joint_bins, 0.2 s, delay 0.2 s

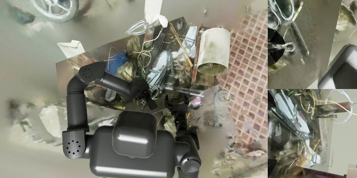R joints 45 -10 -6 -147 -10 25 4, 363 -235 103, 95 13 -30, 13 -99 0, 94. L joints -99 12 -119 -114 19 42 -53, 330 -32 14, 0 0 -100, -59 81 0, 8. Camera 5 3 1254, 30 2 -95, 8 -100 1

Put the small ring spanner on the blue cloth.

128 128 128 128 128 128 128 255 120 131 135 120 134 134 123 0
